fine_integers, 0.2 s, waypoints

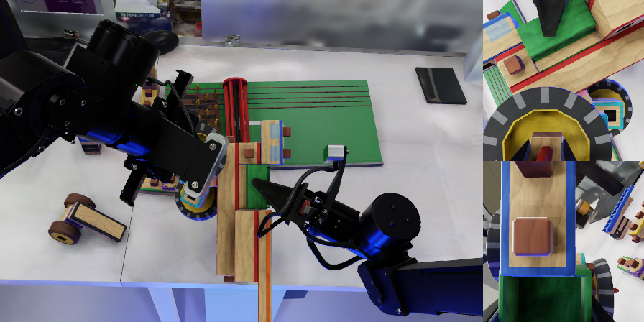R 317 -26 175, 38 92 9, 52 -14 -84, 52. L 323 72 236, 34 -52 -78, -75 36 -56, 20. Camera -10 8 700, 57 0 -82, 7 -100 5
31743,-2624,17463,-15227,-1285,-7744,5190,32270,7224,23579,-14275,25543,-10145,1953

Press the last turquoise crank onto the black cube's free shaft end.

31670,-2625,17252,-15414,-1150,-7609,1102,32404,7279,23849,-14160,25463,-10259,3288
